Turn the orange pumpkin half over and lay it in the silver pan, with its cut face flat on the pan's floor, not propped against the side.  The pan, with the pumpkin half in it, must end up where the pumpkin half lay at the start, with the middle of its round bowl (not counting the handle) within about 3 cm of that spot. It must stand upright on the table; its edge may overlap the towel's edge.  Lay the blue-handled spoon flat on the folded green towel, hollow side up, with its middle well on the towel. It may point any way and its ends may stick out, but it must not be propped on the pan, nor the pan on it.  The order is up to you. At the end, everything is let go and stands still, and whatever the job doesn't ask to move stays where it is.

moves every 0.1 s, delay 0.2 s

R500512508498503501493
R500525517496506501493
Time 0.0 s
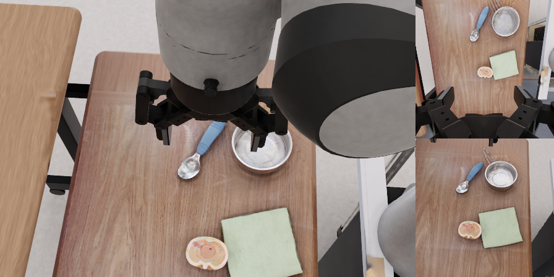C563 R500626312498600498600501494085e619543305

R500537525495509501495
R502534521495507500500
R502537522495507500493
R501538522494507501493
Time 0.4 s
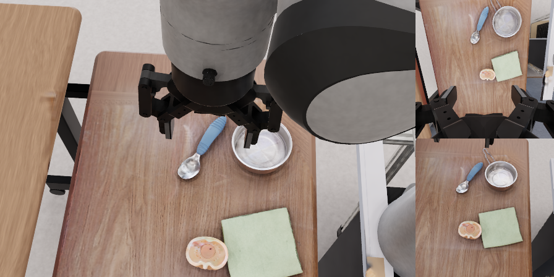C563 R499631317497600495599503488078e618543306

R500542525494508502493
R501535519494506502500
R501536519494506501493
R501538520493507502493
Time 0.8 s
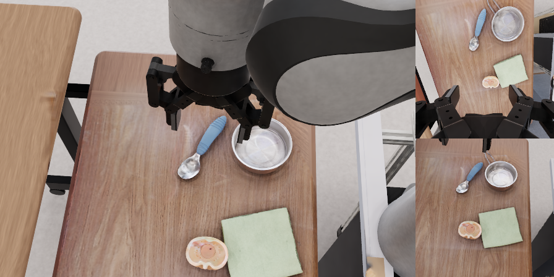C563 R499639323496600492598503481071e615541306

R500542523493508502494
R501535519494506501500
R502536520494507501493
R500538521494507501493
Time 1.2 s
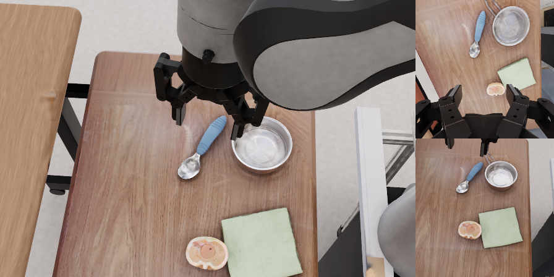C563 R499650330493599487596503472064e608539308

R500542524493508502500
R502535519495506501500
R502537520495506501493
R500539521495507501493
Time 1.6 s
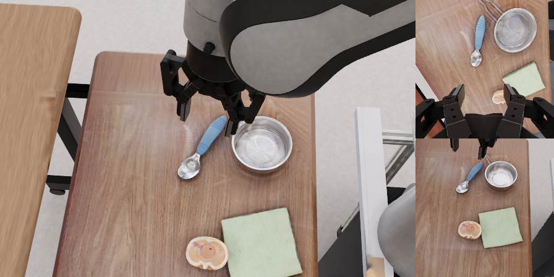C563 R499659336490598482594503465057e600537311

R500541522494508501495
R500535518495506501500
R498532517496505500500
R496527515497504500500
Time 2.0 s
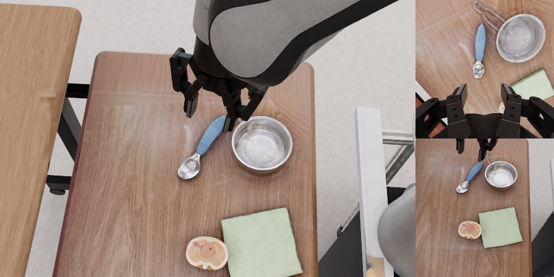C563 R499667342487597478591503458050e591535314

R494524514498503500500
R495519511
R496517510499501500493
R496515508499501500493
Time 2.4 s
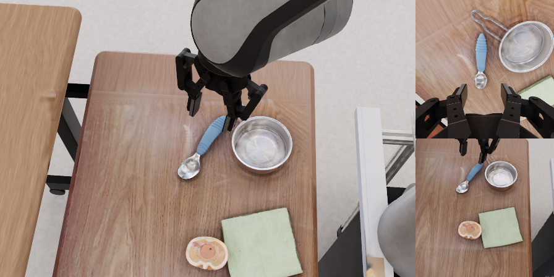C563 R500675347485595474588501452049e581535317

R497514508499502500500
R497514508
R498514507499501500500
R498514507499501501500
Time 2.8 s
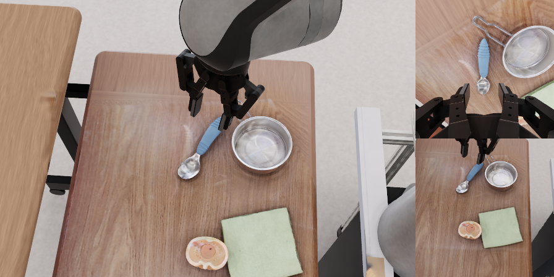C563 R500678349484595473587501450042e575536318

R498513507
R498511506
R498508504
R497506502
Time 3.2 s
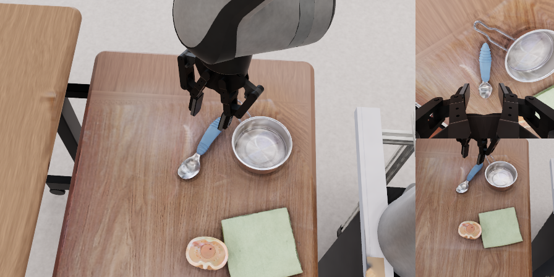C563 R500681351483595472586500449042e571536318

R497505501
R498504501
R498504501
R499504501
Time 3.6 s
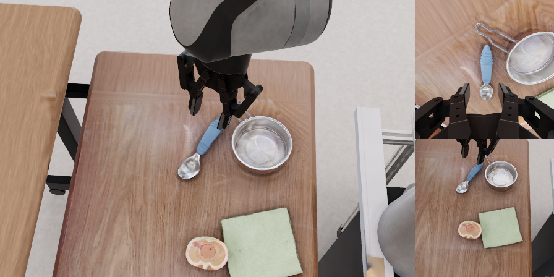C563 R499682351483595472586500449042e569536319

R499503501
R500502500
hold
hold
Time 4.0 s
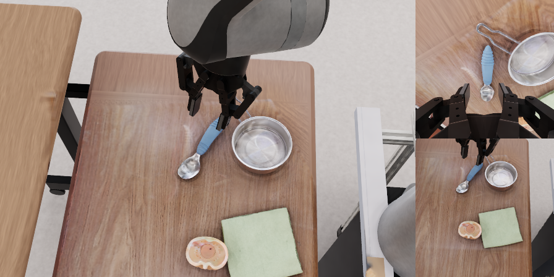C563 R499683351483595473586501449042e568537319

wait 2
R499507497
R497516494
R497523492
R497526493
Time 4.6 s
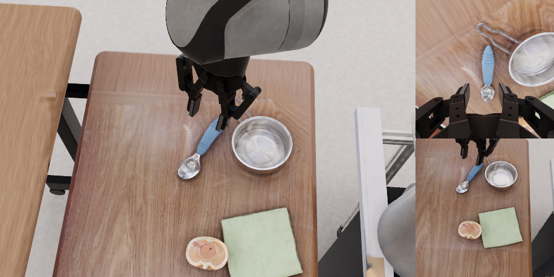C563 R499683351482594472586501449042e566537318

R497524494
R497518497
R497514498
R497511498
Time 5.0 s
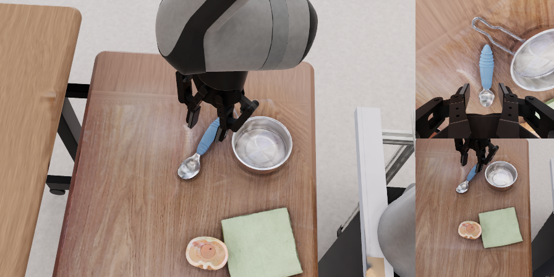C563 R498689349482594472586501449042e559539318

R497511497
R497511497
R497511496
R497511497
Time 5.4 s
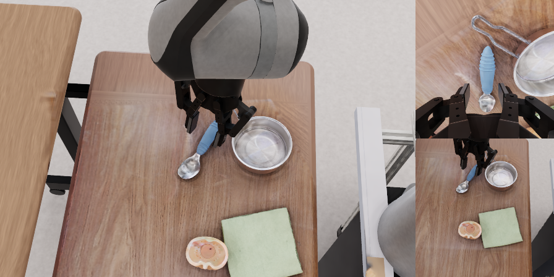C563 R498692348482594472586501449042e555540317

R498508498
R498506499
R498503499
R498502499
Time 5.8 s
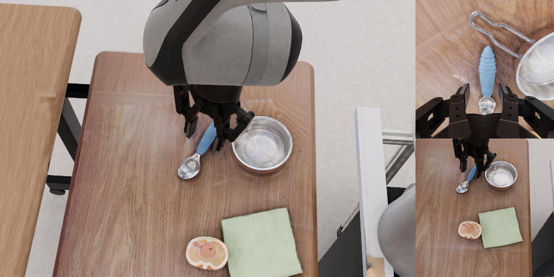C563 R497695348483595473586501449042e552541317

R499501499
R499501498
R500501499499501499460
R500501500499501499460
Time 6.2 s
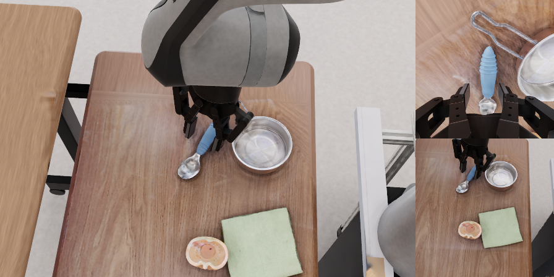C563 R497695348483595473586501449042e551542317

R500501501499501499462
R500500501499501500472
R500500500499501500481
R501500499499501500482
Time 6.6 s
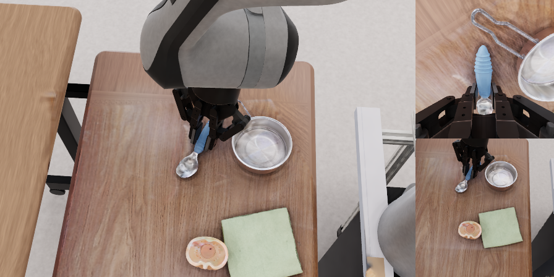C563 R497696347483595473586501449019e550542317

R501500499499501500482
hold
hold
hold
